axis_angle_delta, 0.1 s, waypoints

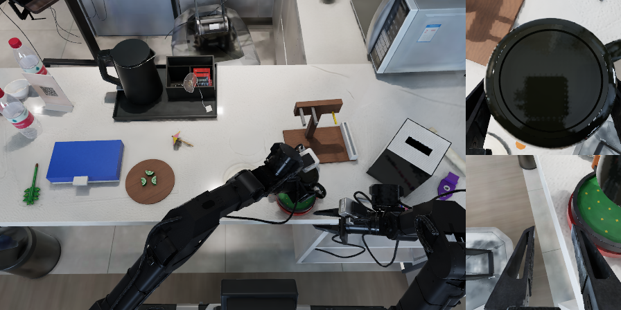R 271 -195 67, 18 89 -43, 98 -21 -3, 31. L 368 -153 120, 37 -65 -67, -88 -47 -3, 83. Camera 2 28 918, 48 1 -88, 1 -100 0

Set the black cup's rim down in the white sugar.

right position: 0.8 0.9 -0.2; rotation: 0.37 -0.33 0.86 0.3; gripper: 1.2
left position: -0.1 -0.1 -0.1; rotation: 0.33 0.24 -0.91 0.1; gripper: 4.2
